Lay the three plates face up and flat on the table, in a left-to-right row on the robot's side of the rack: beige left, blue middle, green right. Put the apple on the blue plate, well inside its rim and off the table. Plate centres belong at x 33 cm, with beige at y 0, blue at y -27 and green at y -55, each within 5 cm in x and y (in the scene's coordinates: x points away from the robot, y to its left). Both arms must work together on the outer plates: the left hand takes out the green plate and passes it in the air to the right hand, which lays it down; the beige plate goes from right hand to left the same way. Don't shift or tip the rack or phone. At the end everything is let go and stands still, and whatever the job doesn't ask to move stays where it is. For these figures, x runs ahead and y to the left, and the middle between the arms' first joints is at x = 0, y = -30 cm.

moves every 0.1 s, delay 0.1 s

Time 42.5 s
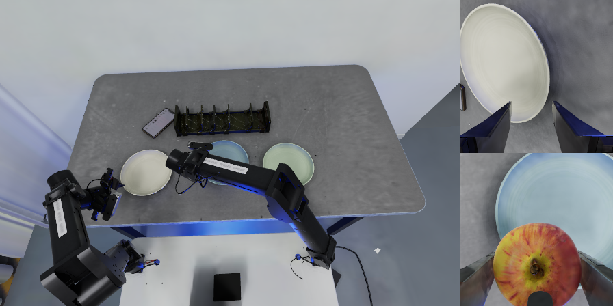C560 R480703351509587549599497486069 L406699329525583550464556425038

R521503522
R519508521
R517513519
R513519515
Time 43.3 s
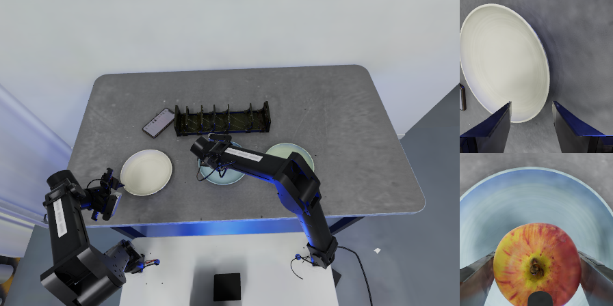C560 R493711363509587549599497487069 L406699329525583550464556425038

R498508502
R497504501500500502523
R498503501500500501523
R498503500500500501519
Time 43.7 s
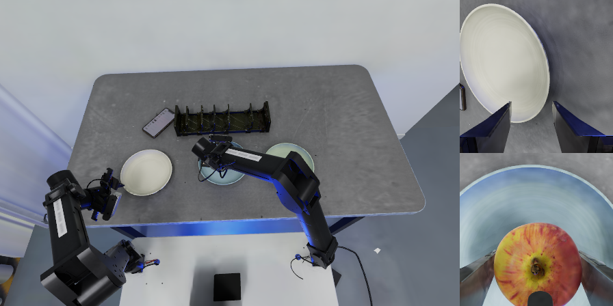C560 R493713364508587549599498487079 L406699329525583550464556425038

R499502500
R498502501
R498502500
hold
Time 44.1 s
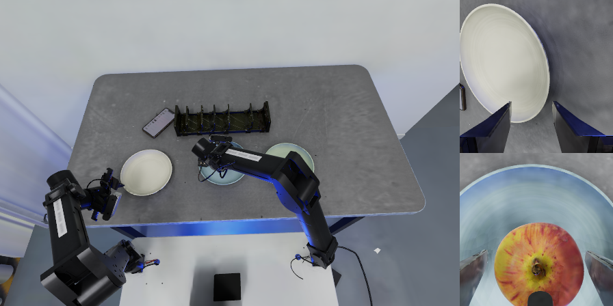C560 R493714364508586550599498487090 L406699329525583550464556425038

R499497498
R499495497
R499487492
R498481489
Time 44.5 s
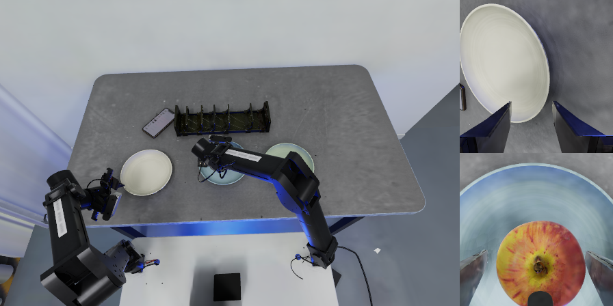C560 R493713363508587549599498487090 L406699329525583550464556425038

R498474486
R499471485
R501469488
R502468491
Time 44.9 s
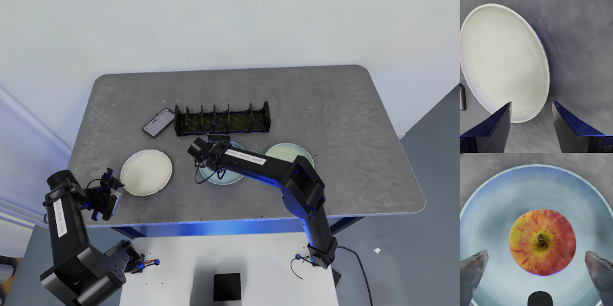C560 R491704358506587549599500488090 L406699329525583550464556425038

R503471495
R504473497
R504481499
R504487499
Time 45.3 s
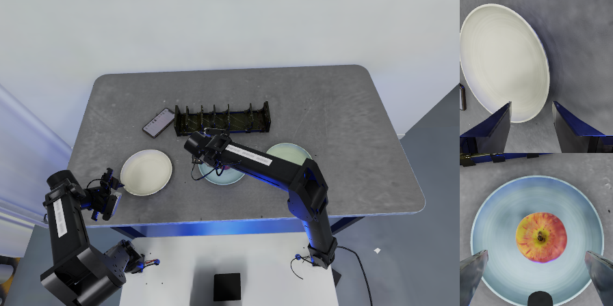C560 R491694357506587549599500488090 L406699329525583550464556425038

R503494500
R503496500
R502498500
R502498500
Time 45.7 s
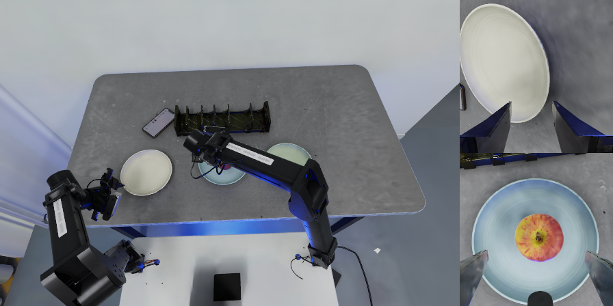C560 R491692356507587549599499488090 L406699329525583550464556425038

R502498500
R502498500
R501498500
hold
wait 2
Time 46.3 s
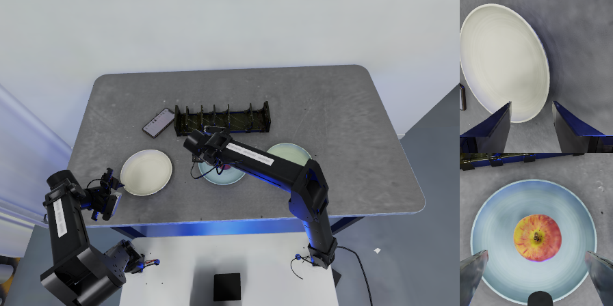C560 R492691356508587549599499487090 L406699329525583550464556425038

hold
hold
hold
hold
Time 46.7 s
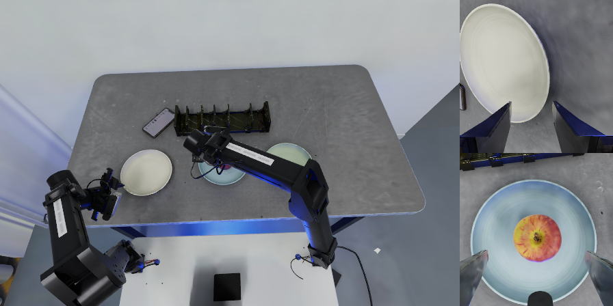C560 R492691356508587549599499487090 L406699329525583550464556425038

hold
hold
hold
hold
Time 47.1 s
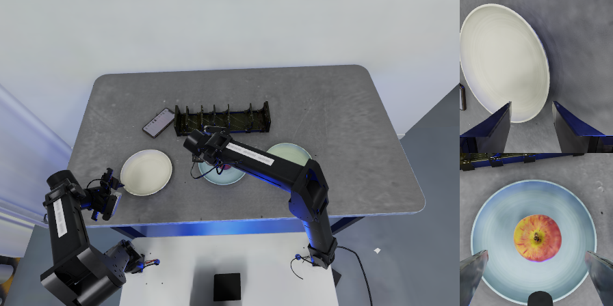C560 R492691356508587549599499487090 L406699329525583550464556425038

hold
hold
hold
hold
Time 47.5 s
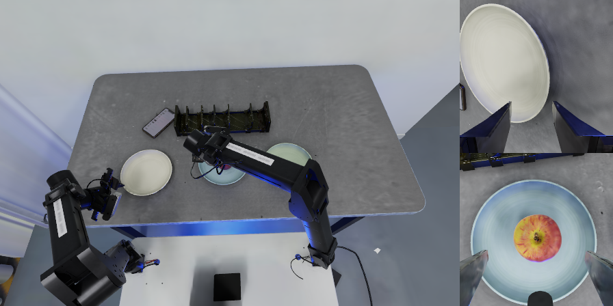C560 R492691356508587549599499487090 L406699329525583550464556425038

done
